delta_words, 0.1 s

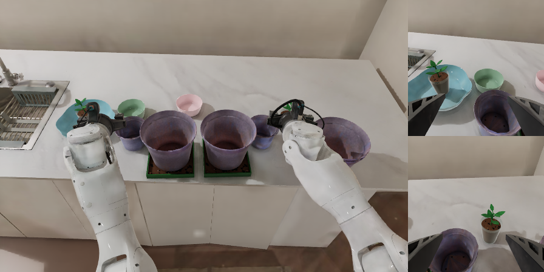R 284 641 683, 11 42 90, 99 0 -13, 69. L -307 644 658, -15 43 89, 99 0 16, 69. Camera 877, 1 74 67, 100 -2 0

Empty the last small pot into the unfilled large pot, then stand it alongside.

done
